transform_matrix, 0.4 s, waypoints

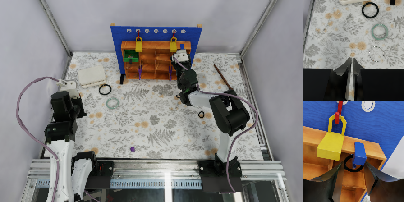R 513 -122 263, 96 6 26, -1 -97 25, 37. L 227 343 227, 81 13 -56, 15 -99 -2, 4. Camera -176 25 981, 50 0 -87, 0 -100 0
right matrix: -0.270 -0.013 0.963 0.513 0.248 -0.967 0.057 -0.122 0.930 0.254 0.264 0.263; gripper: 0.037
left matrix: 0.560 0.151 0.815 0.227 0.073 -0.988 0.133 0.343 0.825 -0.015 -0.564 0.227; gripper: 0.004

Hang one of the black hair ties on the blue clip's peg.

right matrix: -0.270 -0.011 0.963 0.526 0.249 -0.967 0.059 -0.122 0.930 0.256 0.263 0.260; gripper: 0.023
left matrix: 0.560 0.150 0.815 0.228 0.073 -0.989 0.132 0.343 0.825 -0.015 -0.564 0.227; gripper: 0.003
